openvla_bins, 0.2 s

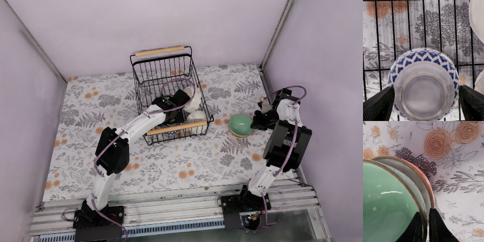R 334 25 1027, -33 33 88, 93 29 23, 6. L -55 -14 1043, -5 9 99, 99 -16 7, 70. Camera 1000, -2 -49 -87

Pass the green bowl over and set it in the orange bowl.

128 127 126 129 128 128 67 128 128 129 127 128 128 78
